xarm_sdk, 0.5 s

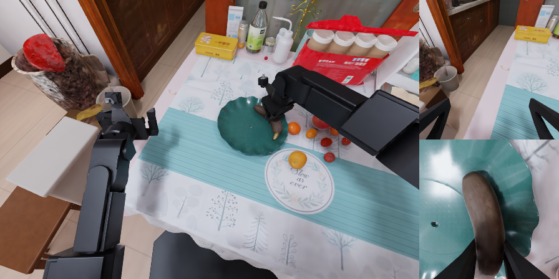R 620 -202 37, 0 0 -100, 47 -88 0, 31. L 559 235 140, 94 0 -34, 0 -100 0, 99. Base. Camera 217 23 568, 50 0 -87, 0 -100 0
right.set_servo_cartesian([619.6, -201.8, 36.9, -179.9, 0.0, 28.3])
right.set_gripper_position(261)
left.set_servo_cartesian([559.1, 234.9, 140.2, 179.7, -70.0, 0.5])
left.set_gripper_position(841)
base.move(0.0, 0.0, 0.0)

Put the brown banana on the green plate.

right.set_servo_cartesian([636.6, -236.9, 86.6, -180.4, 1.3, 25.1])
right.set_gripper_position(345)
left.set_servo_cartesian([559.1, 234.9, 140.0, 179.6, -69.9, 0.6])
left.set_gripper_position(840)
